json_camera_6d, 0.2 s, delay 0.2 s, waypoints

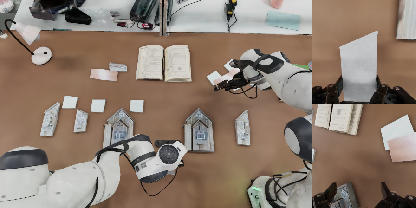R 352 -78 1126, -53 32 78, 82 -6 57, 87. L 59 308 1023, 4 38 92, 100 -2 -4, 63. Camera 1129, -1 -38 -93
{"right": {"position": [0.352, -0.078, 1.126], "rotation": [-0.229, -0.945, 0.233, 0.817, -0.056, 0.574], "gripper": 0.087}, "left": {"position": [0.059, 0.308, 1.023], "rotation": [-0.001, -0.924, 0.383, 0.999, -0.017, -0.039], "gripper": 0.063}}

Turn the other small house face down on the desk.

{"right": {"position": [0.398, -0.095, 1.147], "rotation": [-0.290, -0.923, 0.252, 0.883, -0.157, 0.443], "gripper": 0.087}, "left": {"position": [0.064, 0.332, 1.056], "rotation": [-0.002, -0.924, 0.383, 0.999, -0.016, -0.033], "gripper": 0.023}}
